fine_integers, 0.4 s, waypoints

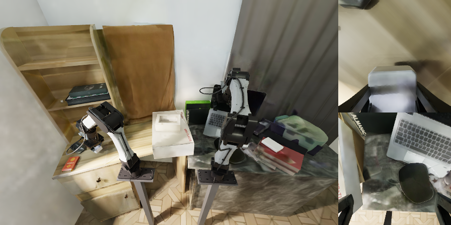R 277 -276 322, 48 1 -88, 1 -100 -1, 98. L 155 547 52, 11 24 -96, 90 -43 0, 49. Camera -405 -8 742, 82 7 -57, 6 -100 -3
27730,-27631,32163,-30315,-175,-7786,9820,15497,54702,5196,-25218,-15914,-3376,4896

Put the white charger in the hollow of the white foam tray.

27730,-27629,32170,-30314,-177,-7789,9820,18846,48890,17196,-25832,-14088,-4089,529
